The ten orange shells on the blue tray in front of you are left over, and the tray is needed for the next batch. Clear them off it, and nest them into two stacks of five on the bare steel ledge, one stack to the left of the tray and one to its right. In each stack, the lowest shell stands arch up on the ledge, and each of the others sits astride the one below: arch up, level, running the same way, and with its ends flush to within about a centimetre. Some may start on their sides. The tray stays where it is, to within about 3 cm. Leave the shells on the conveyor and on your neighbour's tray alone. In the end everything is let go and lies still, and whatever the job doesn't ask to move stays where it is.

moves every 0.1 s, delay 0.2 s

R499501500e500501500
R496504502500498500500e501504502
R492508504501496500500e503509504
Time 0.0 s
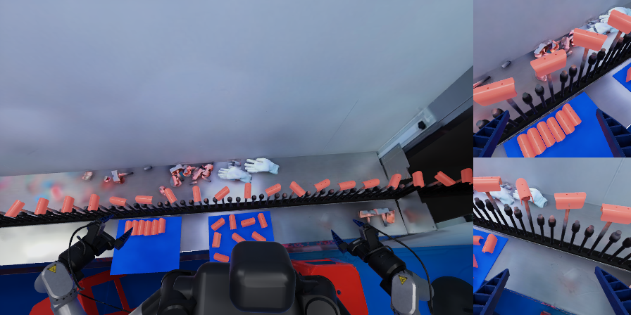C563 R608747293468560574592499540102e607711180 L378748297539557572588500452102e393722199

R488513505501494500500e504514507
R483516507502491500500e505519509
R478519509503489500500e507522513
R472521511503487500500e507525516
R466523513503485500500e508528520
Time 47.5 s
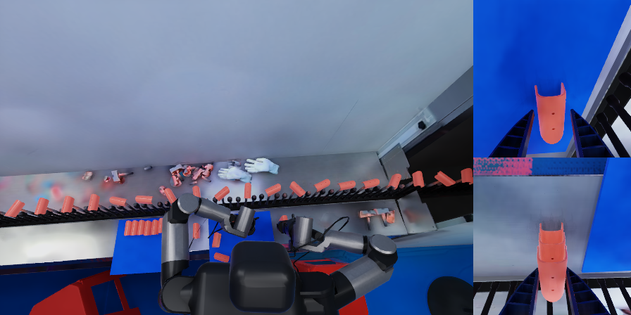C563 R560806307497596529400499492030e621718263 L513815311510597521470483594043e449715303

hold
hold
hold
hold
hold
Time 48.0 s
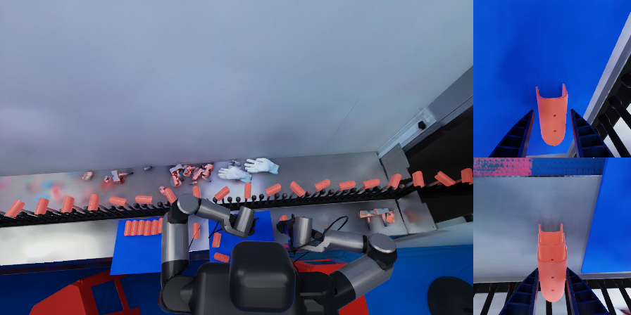C563 R560806307497596529400499492030e621717264 L513816310510597521470483594043e448716302

hold
hold
hold
hold
R500500500500500500514 L500500500500500500479
R500499500500500500513 L500499500500500500479
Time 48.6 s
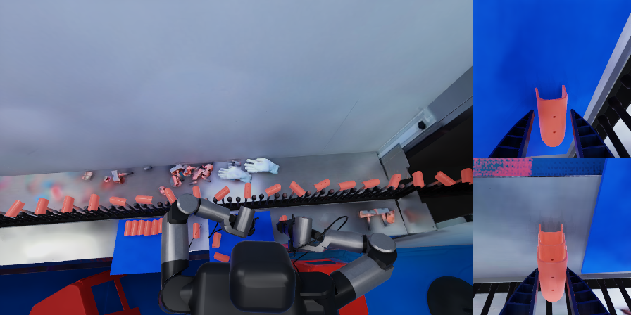C563 R560806307497596529400499492030e621717264 L513816310510597521470483594043e448716302

R500496500500500500509 L500493500501500500487
R500492501 L500488500500500500492
R499489502 L501484501500500500492
R499489503 L501484501500500500492
R499489502 L501484500
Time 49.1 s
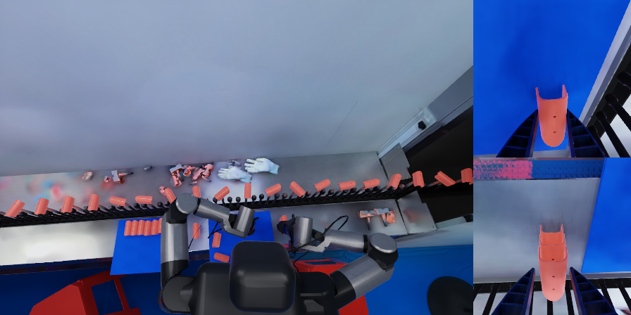C563 R560805307497596528400499493041e621716264 L513813310510597521470483594031e447715303

R500493502 L500490500
R499493502e499490504 L501490500
R499491501e499488505 L500487500
R499489502 L501484501
R499490501 L501484501
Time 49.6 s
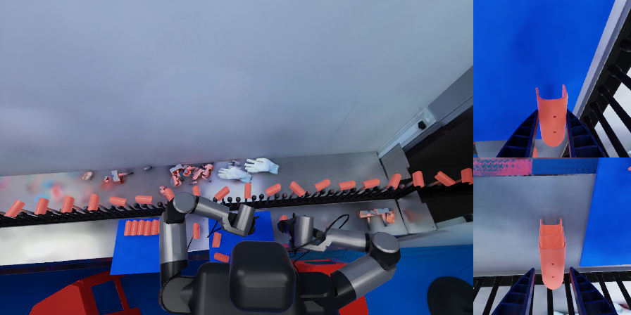C563 R560801307497596529400499493041e621712264 L513807310510597521469483594031e447711303

R499489502 L501484500
R500492502 L500489500
R499496502 L500495500
R499498501
R499498501
